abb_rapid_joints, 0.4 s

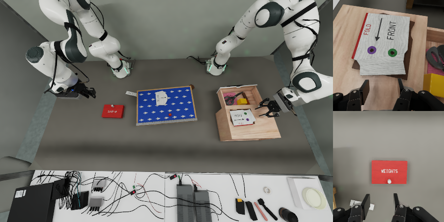R joints 19 -15 -15 -119 -7 106 8, 485 -512 386, 2 -4 -100, -1 -100 4, 43. L joints 34 14 -6 -110 -32 113 118, 564 682 246, 14 -51 -85, -97 -26 0, 52. Camera 833 38 1054, -33 -4 -94, 0 100 -4
T_ROB_R: MoveAbsJ [18.8,-15.3,-14.6,-119.2,-6.9,105.6,8.3], vmax, fine, tool0;
T_ROB_R: g_MoveTo 43.4;
T_ROB_L: MoveAbsJ [34.0,13.8,-6.4,-110.0,-32.4,112.6,118.1], vmax, fine, tool0;
T_ROB_L: g_MoveTo 51.9;

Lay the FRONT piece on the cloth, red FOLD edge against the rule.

T_ROB_R: MoveAbsJ [19.0,-11.5,-15.8,-113.9,-3.6,102.9,5.8], vmax, fine, tool0;
T_ROB_R: g_MoveTo 43.5;
T_ROB_L: MoveAbsJ [33.4,14.7,-5.7,-109.1,-32.6,112.4,118.3], vmax, fine, tool0;
T_ROB_L: g_MoveTo 51.2;
